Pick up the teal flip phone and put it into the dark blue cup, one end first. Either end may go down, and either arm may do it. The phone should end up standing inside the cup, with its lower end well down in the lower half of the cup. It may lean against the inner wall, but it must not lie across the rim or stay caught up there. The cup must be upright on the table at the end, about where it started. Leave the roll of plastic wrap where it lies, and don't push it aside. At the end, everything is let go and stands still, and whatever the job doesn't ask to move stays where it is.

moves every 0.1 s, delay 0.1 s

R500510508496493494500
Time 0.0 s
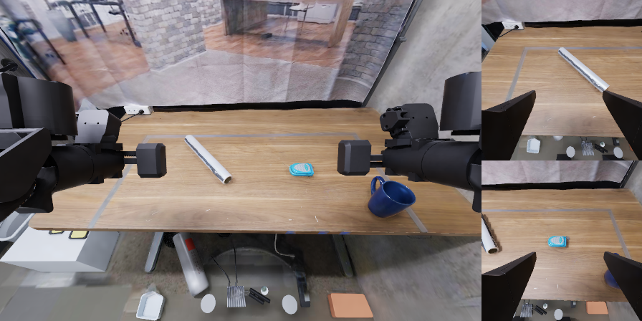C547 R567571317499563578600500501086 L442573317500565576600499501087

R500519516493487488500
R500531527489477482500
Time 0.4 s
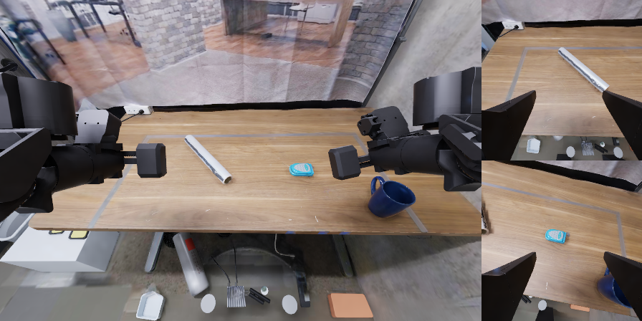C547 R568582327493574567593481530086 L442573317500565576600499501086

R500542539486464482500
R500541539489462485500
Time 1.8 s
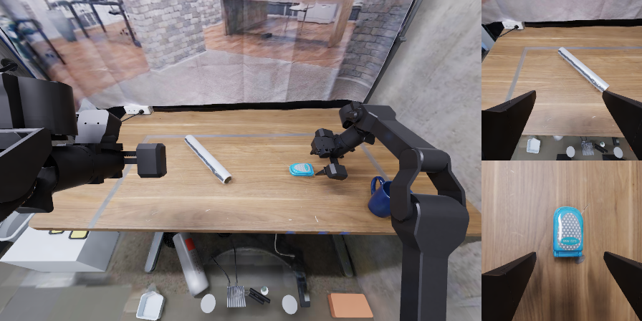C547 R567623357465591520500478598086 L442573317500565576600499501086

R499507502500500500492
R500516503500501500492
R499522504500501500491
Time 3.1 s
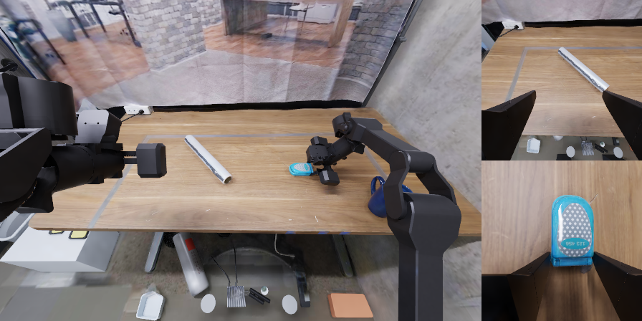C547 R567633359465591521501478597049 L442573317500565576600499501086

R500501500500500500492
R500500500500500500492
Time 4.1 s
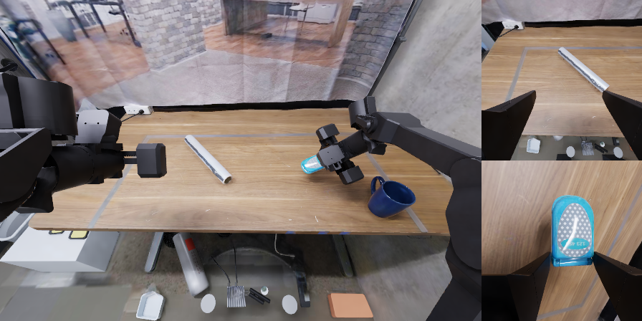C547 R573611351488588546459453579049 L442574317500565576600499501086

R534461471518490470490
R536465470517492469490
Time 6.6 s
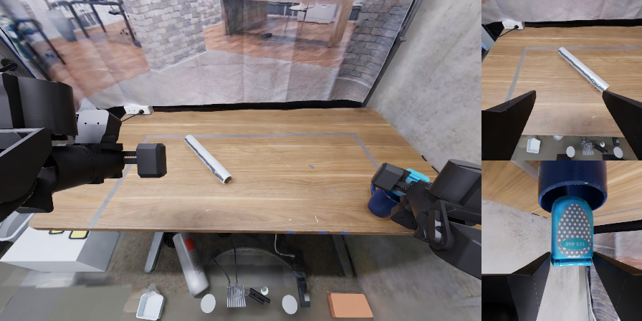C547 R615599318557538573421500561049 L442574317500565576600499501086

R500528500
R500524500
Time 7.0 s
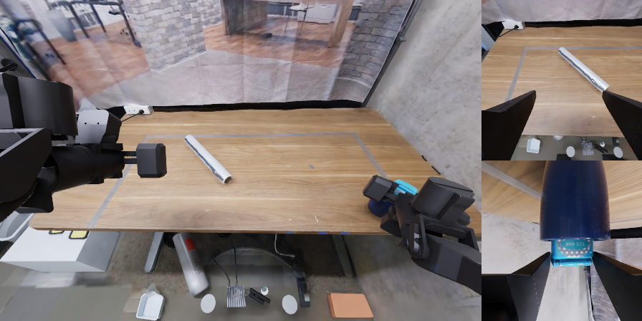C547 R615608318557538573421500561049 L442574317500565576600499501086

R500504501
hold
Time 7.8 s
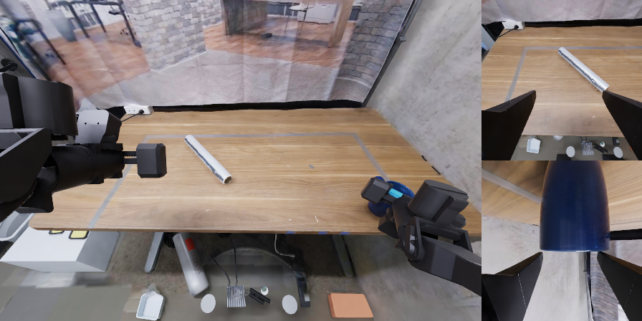C547 R615609318557538573421500561076 L442574317500565576600499501086

R497486496499499500510
R493476492
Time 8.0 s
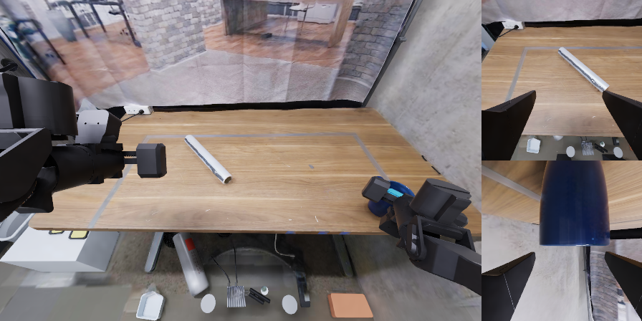C547 R615607317557538573421500561087 L442574317500565576600499501086

R489472485500498500500
R484473481
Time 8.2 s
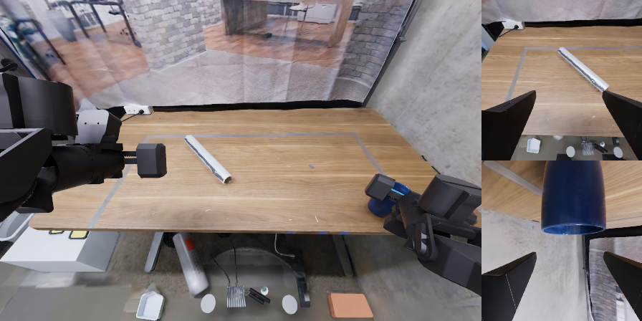C547 R613601315556538574420500560086 L442574317500565576600499501086

R486481482500498500500
R488486486500498500500
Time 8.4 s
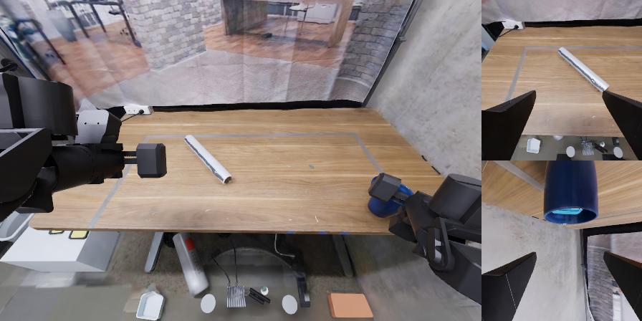C547 R611597312555538575419501559086 L442574317500565576600499501086

R494494492
R497498498
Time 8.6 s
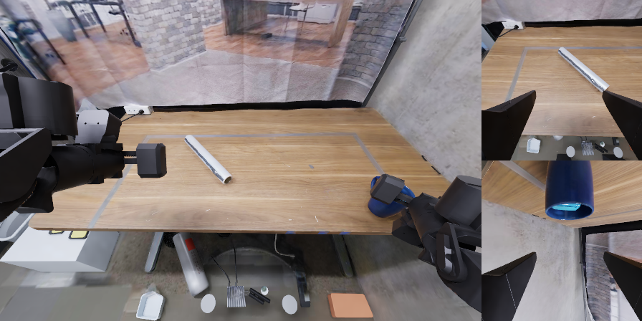C547 R608594309554538575418501558086 L442574317500565576600499501086

hold
hold
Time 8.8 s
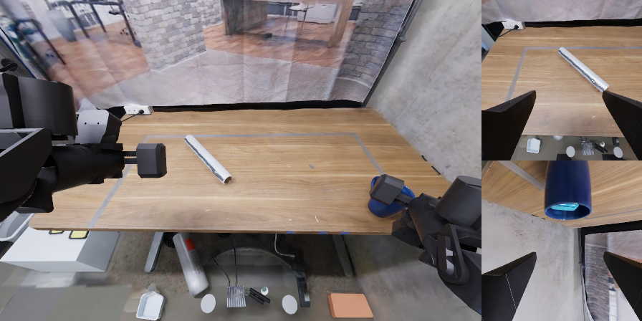C547 R608594309554538575418501558086 L442574317500565576600499501086

hold
hold
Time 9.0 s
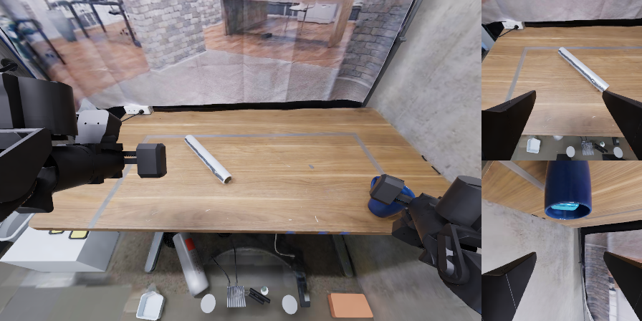C547 R608594309554538575418501558086 L442574317500565576600499501086

hold
hold
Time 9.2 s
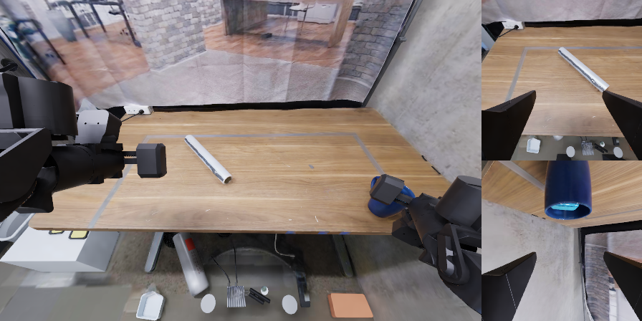C547 R608594309554538575418501558086 L442574317500565576600499501086

hold
hold
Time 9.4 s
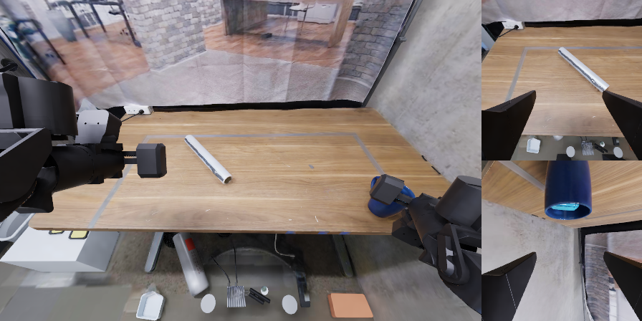C547 R608594309554538575418501558086 L442574317500565576600499501086

hold
hold
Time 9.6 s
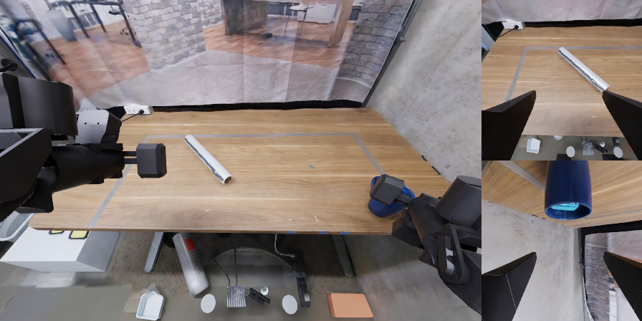C547 R608594309554538575418501558086 L442574317500565576600499501086

hold
hold
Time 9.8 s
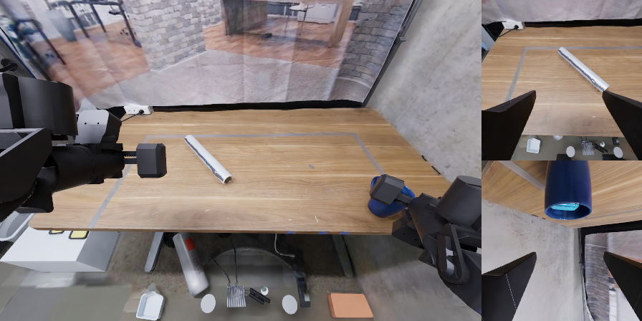C547 R608594309554538575418501558086 L442574317500565576600499501086

done
